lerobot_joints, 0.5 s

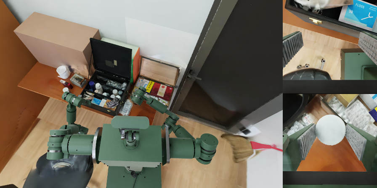R joints 150 -118 36 58 24 -95 -142, 499 2 104, 31 15 -94, 43 -91 0, 50. L joints -109 -87 109 -138 -7 139 -23, 393 428 144, 29 -2 -96, -2 -100 1, 85. Camera -178 -44 1395, 48 0 -88, 3 -100 2
{"right_j1.pos": 149.9, "right_j2.pos": -118.2, "right_j3.pos": 35.8, "right_j4.pos": 57.7, "right_j5.pos": 24.2, "right_j6.pos": -95.1, "right_j7.pos": -141.8, "right_grip.pos": 59, "left_j1.pos": -108.9, "left_j2.pos": -87.1, "left_j3.pos": 108.7, "left_j4.pos": -138.4, "left_j5.pos": -7.1, "left_j6.pos": 139.2, "left_j7.pos": -22.8, "left_grip.pos": 100}

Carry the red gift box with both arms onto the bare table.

{"right_j1.pos": 150.8, "right_j2.pos": -118.2, "right_j3.pos": 36.5, "right_j4.pos": 58.9, "right_j5.pos": 24.5, "right_j6.pos": -96.9, "right_j7.pos": -141.6, "right_grip.pos": 74, "left_j1.pos": -105.2, "left_j2.pos": -93.2, "left_j3.pos": 123.8, "left_j4.pos": -142.6, "left_j5.pos": 1.4, "left_j6.pos": 131.6, "left_j7.pos": -27.9, "left_grip.pos": 100}
